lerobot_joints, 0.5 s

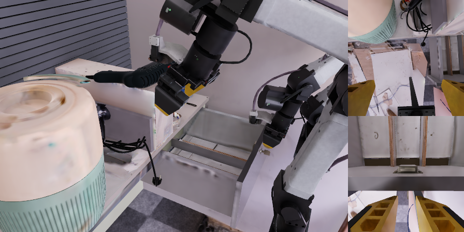R joints 32 52 14 -39 8 31, 130 -152 -1, 26 1 -97, 1 -100 -1, 24. L joints 12 77 97 -84 7 13, 272 249 314, 46 -1 -89, -3 -100 0, 94. Camera 16 721 591, 42 -75 -51, -87 -49 0
{"right_j1.pos": 31.8, "right_j2.pos": 51.6, "right_j3.pos": 13.7, "right_j4.pos": -39.1, "right_j5.pos": 7.9, "right_j6.pos": 31.0, "right_grip.pos": 26, "left_j1.pos": 11.8, "left_j2.pos": 76.6, "left_j3.pos": 97.5, "left_j4.pos": -84.4, "left_j5.pos": 6.7, "left_j6.pos": 12.6, "left_grip.pos": 100}

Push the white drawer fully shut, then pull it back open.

{"right_j1.pos": 32.5, "right_j2.pos": 61.6, "right_j3.pos": 6.9, "right_j4.pos": -23.1, "right_j5.pos": 8.1, "right_j6.pos": 31.8, "right_grip.pos": 26, "left_j1.pos": 11.8, "left_j2.pos": 76.6, "left_j3.pos": 97.5, "left_j4.pos": -84.4, "left_j5.pos": 6.7, "left_j6.pos": 12.6, "left_grip.pos": 100}
